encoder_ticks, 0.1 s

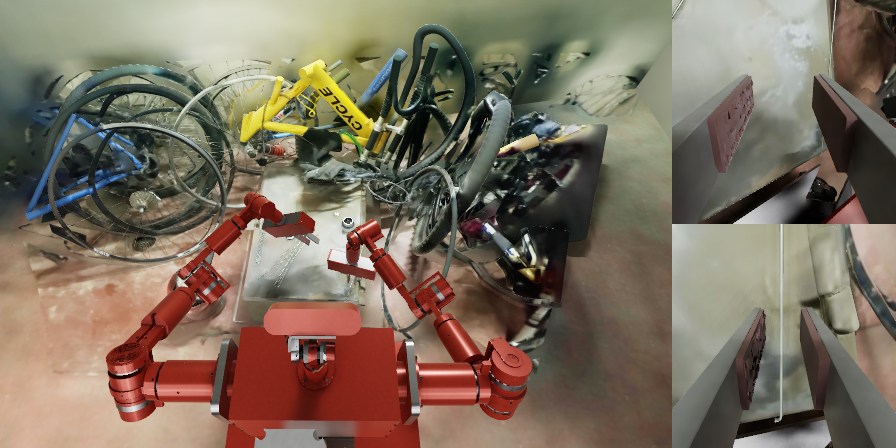R joints 157 -105 -126 -37 24 99 50, 453 -91 18, 6 -2 -100, -27 -96 1, 20. L joints -145 -97 138 -54 -56 74 -31, 549 54 132, 6 -54 -84, -20 -83 52, 34. Camera -190 -42 1325, 56 1 -83, 1 -100 0
3829,848,619,1626,2326,3170,2614,20,396,939,3619,1436,1407,2889,1699,34

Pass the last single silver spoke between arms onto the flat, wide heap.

3815,860,620,1596,2328,3172,2616,20,397,941,3618,1439,1407,2887,1703,34
